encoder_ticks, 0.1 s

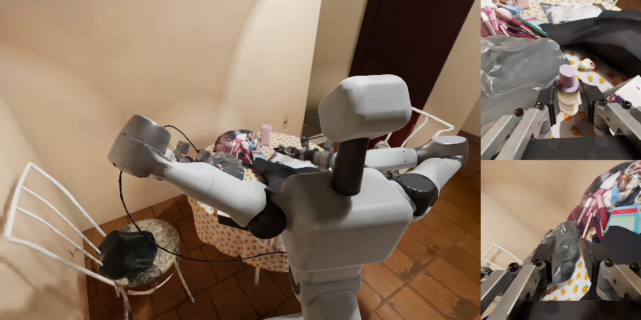R joints -154 -30 104 128 124 19 15, 495 34 173, 67 71 -21, 42 -60 -68, 31. L joints 63 39 3 -109 -101 -12 50, 408 304 145, 43 -69 -58, -78 -61 15, 24. Camera -443 329 821, 80 -11 -59, -13 -99 -1
300,1702,3227,3507,3464,2269,2221,31,2765,2494,2087,804,904,1908,2613,24

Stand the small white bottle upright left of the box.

311,1753,3219,3467,3536,2209,2121,30,2736,2473,2185,784,964,1802,2568,0
